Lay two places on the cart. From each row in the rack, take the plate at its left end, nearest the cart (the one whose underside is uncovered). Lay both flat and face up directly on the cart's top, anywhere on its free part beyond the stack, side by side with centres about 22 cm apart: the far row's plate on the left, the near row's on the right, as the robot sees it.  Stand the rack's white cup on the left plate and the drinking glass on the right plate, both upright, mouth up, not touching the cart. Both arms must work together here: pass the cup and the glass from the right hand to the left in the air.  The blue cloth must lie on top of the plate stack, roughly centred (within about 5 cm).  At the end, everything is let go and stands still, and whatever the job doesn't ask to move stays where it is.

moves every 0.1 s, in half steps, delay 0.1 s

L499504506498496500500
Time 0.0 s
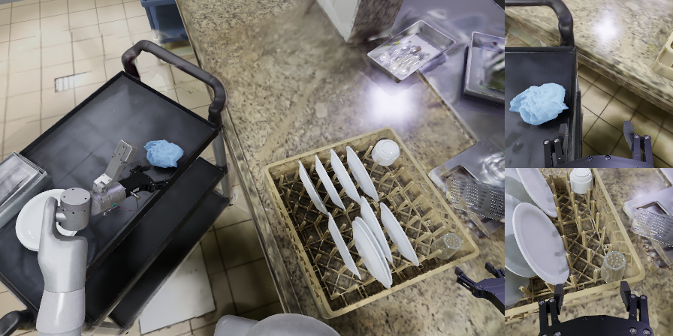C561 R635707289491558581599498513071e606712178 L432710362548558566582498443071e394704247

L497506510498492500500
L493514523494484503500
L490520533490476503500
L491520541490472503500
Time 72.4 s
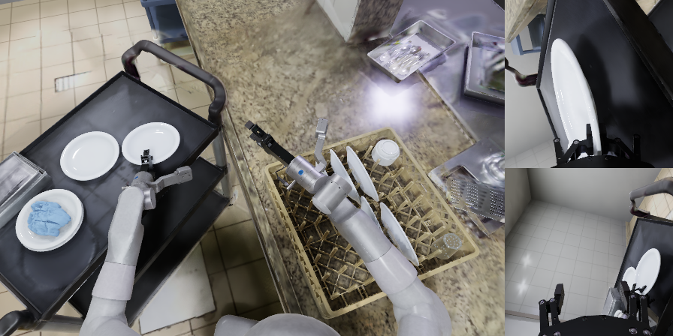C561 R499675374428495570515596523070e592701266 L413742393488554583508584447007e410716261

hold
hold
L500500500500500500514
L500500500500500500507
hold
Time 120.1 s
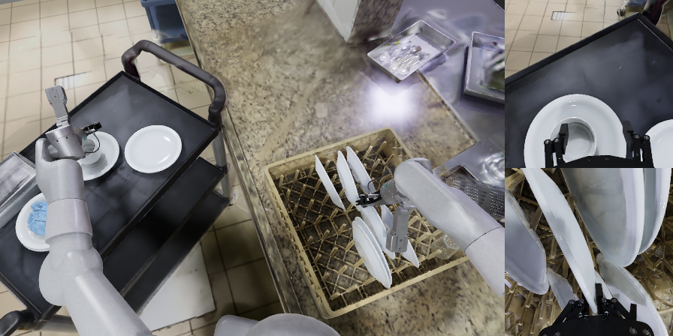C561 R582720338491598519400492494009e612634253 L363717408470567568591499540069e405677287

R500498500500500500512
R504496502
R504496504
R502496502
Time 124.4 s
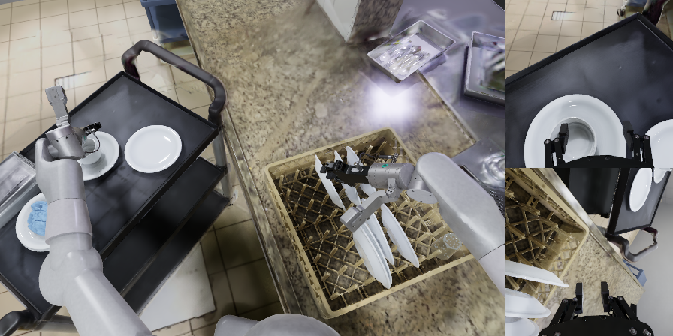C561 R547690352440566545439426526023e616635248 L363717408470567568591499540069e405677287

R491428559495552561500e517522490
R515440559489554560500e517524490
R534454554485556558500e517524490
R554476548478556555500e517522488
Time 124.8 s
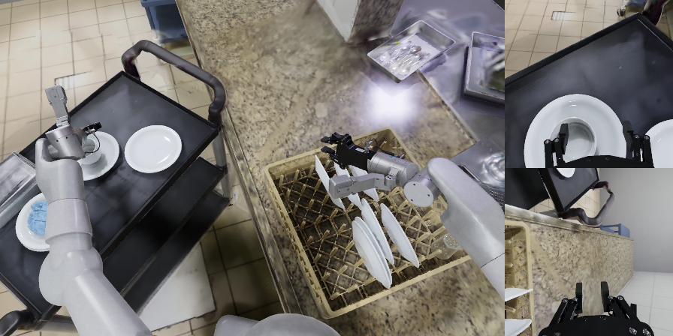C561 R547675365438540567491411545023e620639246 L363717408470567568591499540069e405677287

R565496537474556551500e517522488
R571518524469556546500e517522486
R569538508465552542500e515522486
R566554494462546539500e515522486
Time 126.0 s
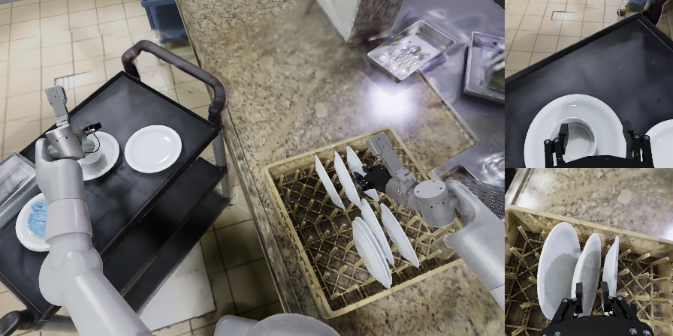C561 R576703354474571565585486550023e627650239 L363717408470567568591499540069e405677287

R497532454477506507500e505506493
R496522466484502504500e504504496
R498512480490502503500e502504496
R499504490e502502498
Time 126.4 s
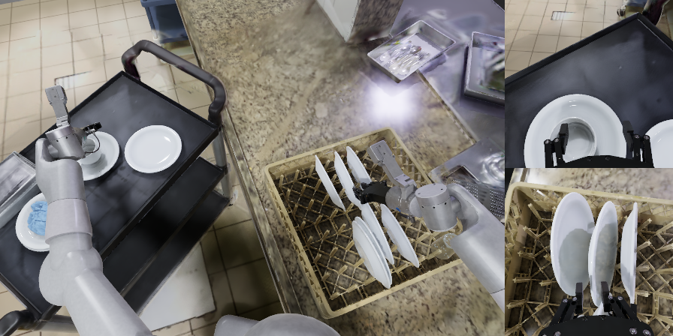C561 R575709346473579555588497548023e628651238 L363717408470567568591499540069e405677287

hold
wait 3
R498504502
R499506506
R497512512500498504500
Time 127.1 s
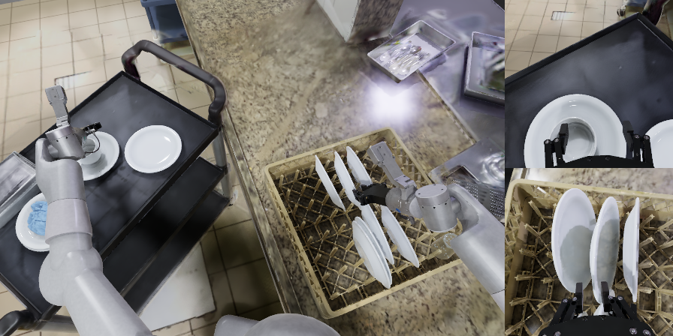C561 R575710345473580554588498547023e628652238 L363717408470567568591499540069e405677287

R498518514
R501518510
R499518508498498502500
R497516512
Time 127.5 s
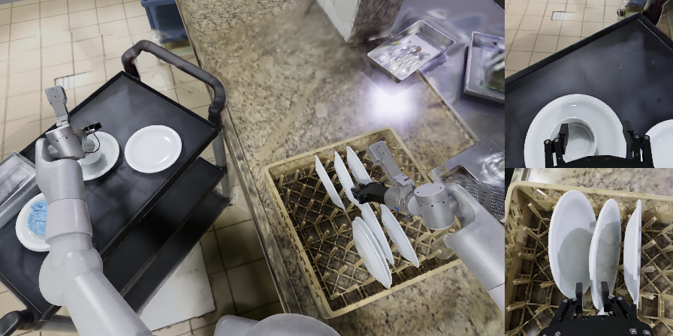C561 R575712347470579554588500548023e627653239 L363717408470567568591499540069e405677287

R497518512
R497512506
R496512504
R497512506
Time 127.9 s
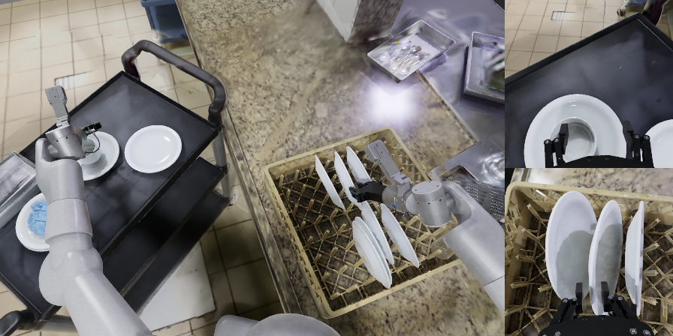C561 R574714349470579553587501548023e627653241 L363717408470567568591499540069e405677287

R497514508
R499514508
R498510504
R498510504
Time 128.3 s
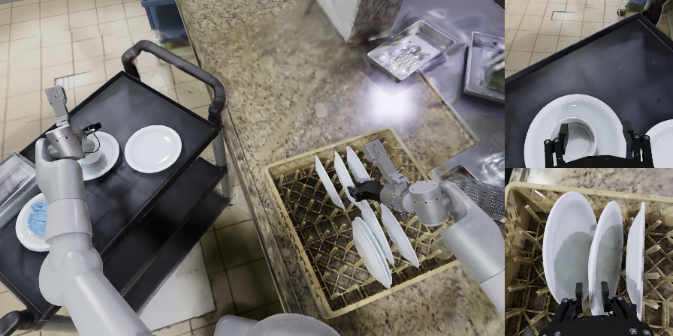C561 R574716350470579553587501548023e626654242 L363717408470567568591499540069e405677287

R499510506
R499512506
R497510506
R496510504
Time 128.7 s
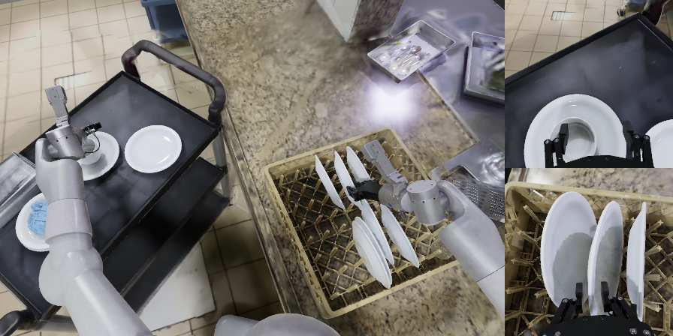C561 R574717351470579553588501548023e626654243 L363717408470567568591499540069e405677287

R498510504
R499510506
R499510506
R497512506
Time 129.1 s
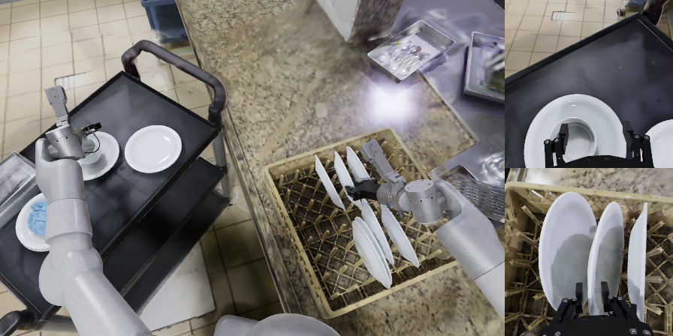C561 R573718352470579553588501548023e625654244 L363717408470567568591499540069e405677287

R498512504
R498510502
R500506502
hold
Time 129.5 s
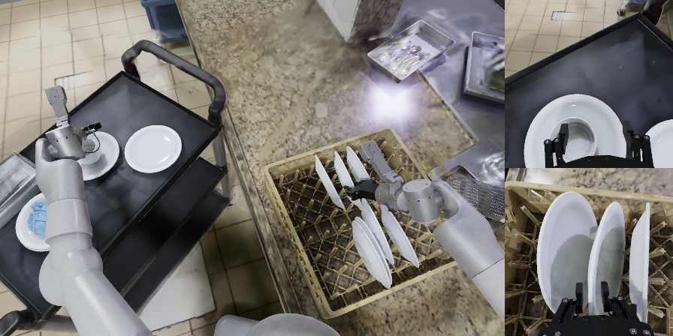C561 R573720353470579553587501548023e625655245 L363717408470567568591499540069e405677287

R500502502500500500494
R500502500500500500494
R500502500500500500489
R500502500500500500491
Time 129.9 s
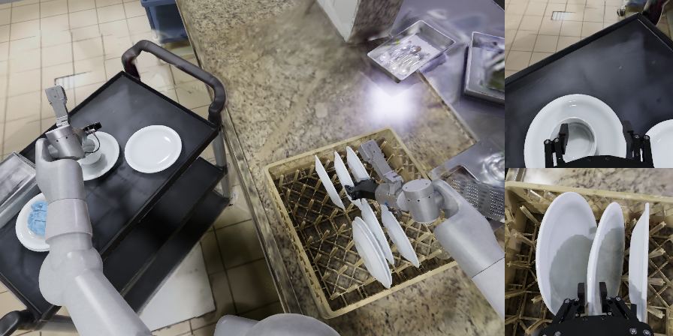C561 R573720353470579553588501548017e625655245 L363717408470567568591499540069e405677287

R500502500500500500492
R500502500500500500494
R500502500500500500495
R500502500500500500495
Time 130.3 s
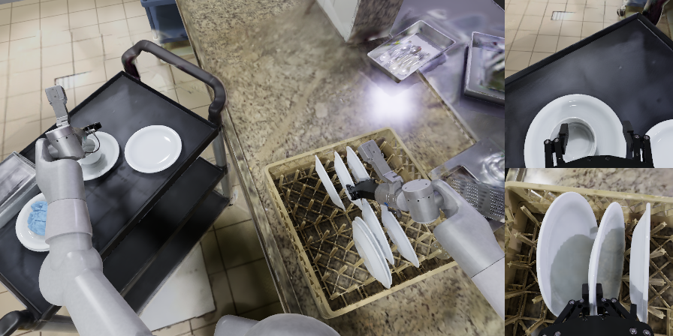C561 R573720353469579553587501549008e625655245 L363717408470567568591499540069e405677287

R500500500500500500495
R500500500500500500504
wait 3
R500500502498500498500
R498500504
R499498506494500497500
R497498508492500497500
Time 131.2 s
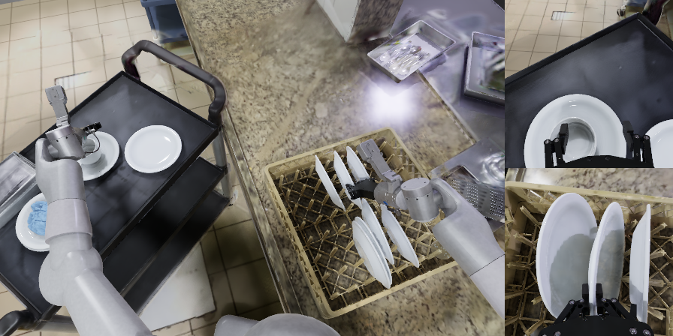C561 R572720354470580553587501549008e624654247 L363717408470567568591499540069e405677287

R497496508494500497500
R497496508496500496500
R497498508494500497500
R497496510494500499500
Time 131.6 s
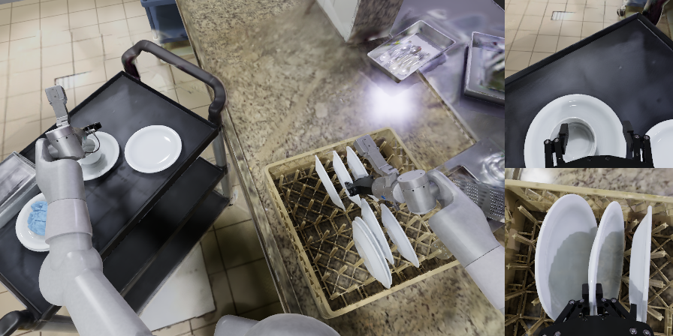C561 R572720355472582549587501549008e621653250 L363717408470567568591499540069e405677287

R497496508496500498500
R497498508496500496500
R497498508496500496500
R497498508494500497500e482478518
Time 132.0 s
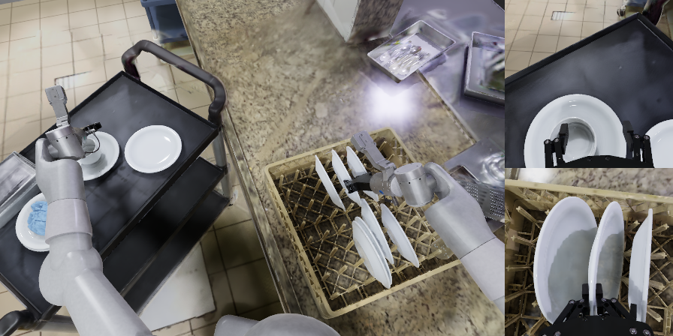C561 R571720357473585546587502548008e619652253 L363717408470567568591499540069e405677287

R499498508e482476516
R499498508496500496500
R499498508496500496500
R497498508496500496500
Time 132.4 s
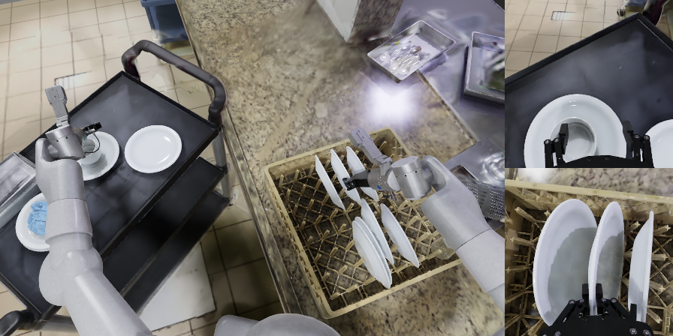C561 R571719358474586543587502548008e616649256 L363717408470567568591499540069e405677287

R498498504
hold
hold
hold
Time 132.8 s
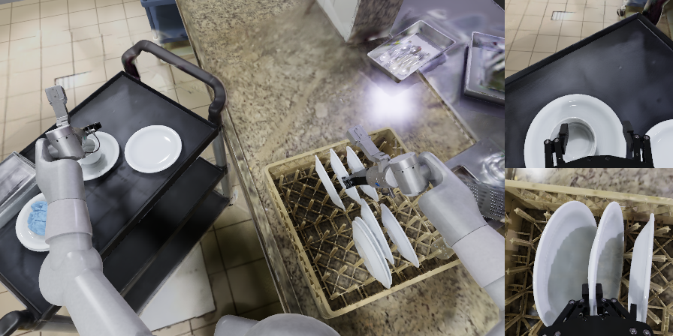C561 R570719359475587542587502548008e614648258 L363717408470567568591499540069e405677287

R502500500500500500517
R502500500500500500517
R500498502500500500514
hold
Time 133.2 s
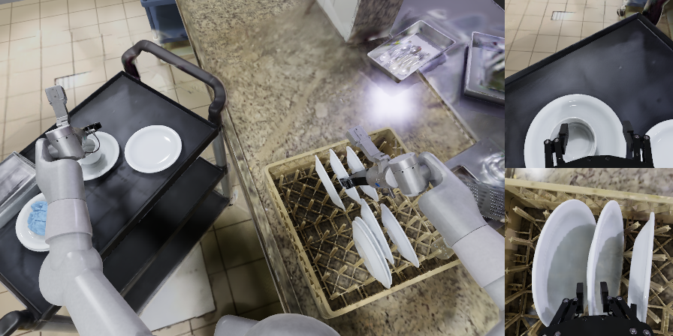C561 R571720359475588541588502548022e614648258 L363717408470567568591499540069e405677287

hold
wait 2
R500492498
R502488496
R505480491
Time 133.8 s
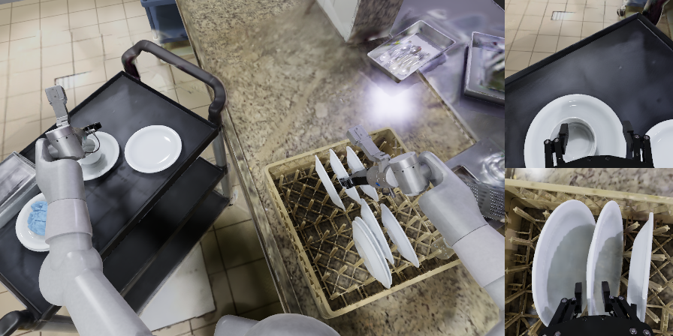C561 R571719359475588541587502548024e614648257 L363717408470567568591499540069e405677287

R507474487
R505474489e501472488
R505474489e499468488
R509472489
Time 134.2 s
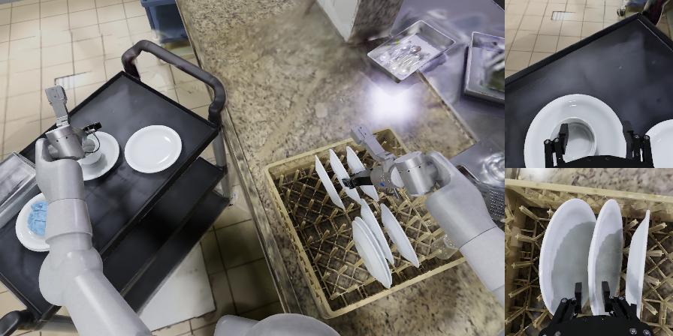C561 R572715357475588541587502548024e615645255 L363717408470567568591499540069e405677287

R507470489
R509474487
R509474487
R505482491e497474488
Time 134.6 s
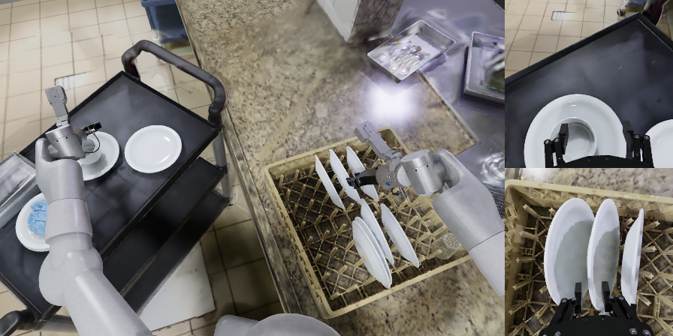C561 R573710354475588541587502549024e616641253 L363717408470567568591499540069e405677287

R502492496e493476495
R502496500
hold
hold
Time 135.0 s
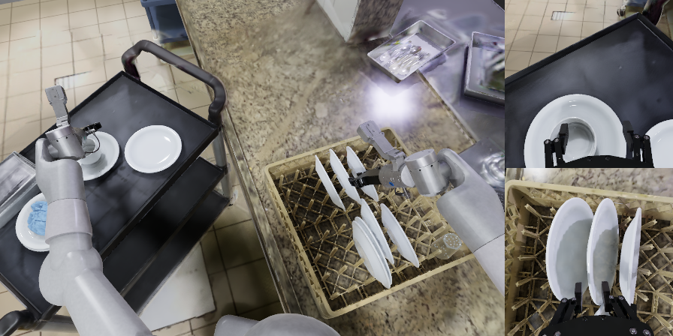C561 R573708354475587542587502548024e616638251 L363717408470567568591499540069e405677287

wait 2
R506498499e502500498
R526496497502500498500e507500489
R558492495503500494500e516502478
R583490488503502492500e524504467
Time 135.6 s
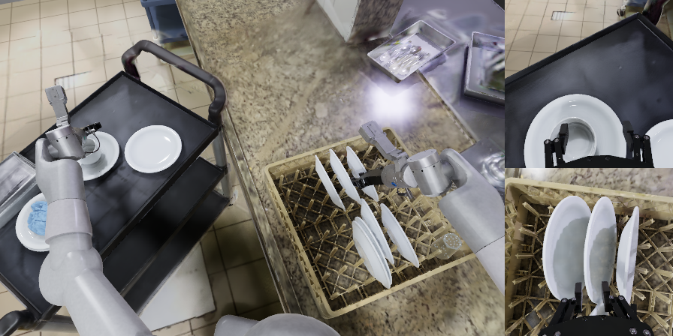C561 R576707353476588542587500549024e617638250 L363717408470567568591499540069e405677287

R605488482503502492500e529506456
R622490472503502490500e534508448
R634494460501504490500e536512442
R637498448497506490500e535514438
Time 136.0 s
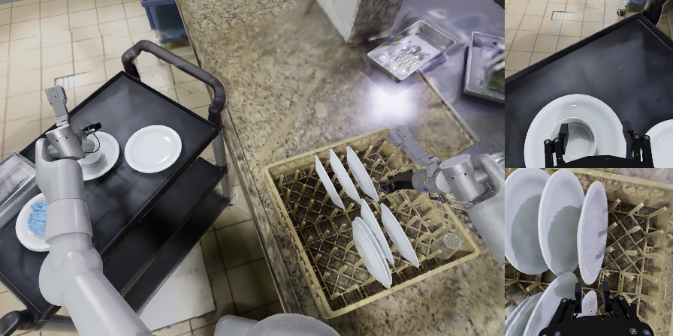C561 R597706349483589543586492550024e622640242 L363717408470567568591499540069e405677287

R640504436495508489500e533518436
R634508426493508489500e531520434
R624514419491508491500e527522437
R610518419489508493500e521522441
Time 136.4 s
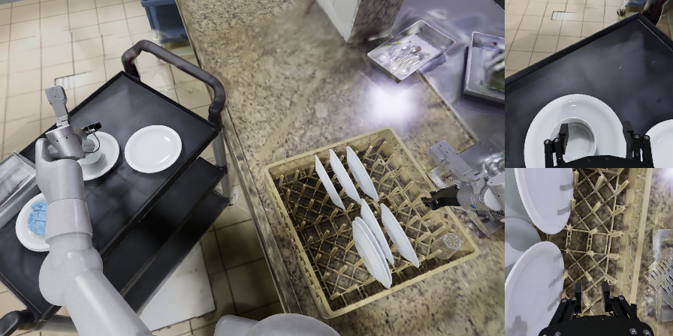C561 R624707335493592539587487547024e628643230 L363717408470567568591499540069e405677287

R594518423489508495500e516522450
R577516433492508497500e513520456
R554514447494506497500e510516467
R533508468496504498500e506510481
